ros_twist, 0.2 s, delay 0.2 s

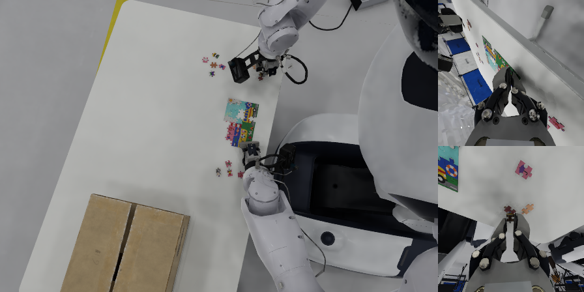R 242 -283 28, -2 1 -100, 43 -90 -2, 12. L 260 -45 11, 19 -75 -64, -15 62 -77, 0. Camera 310 204 968, 4 -23 -97, -99 -16 0

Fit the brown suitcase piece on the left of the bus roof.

right_twist: {linear: {x: 0.001, y: -0.002, z: 0.000}, angular: {x: 0.00, y: 0.00, z: 0.00}}
right_gripper: {position: 0.009}
left_twist: {linear: {x: 0.000, y: 0.000, z: 0.000}, angular: {x: 0.00, y: 0.00, z: 0.00}}
left_gripper: {position: 0.000}
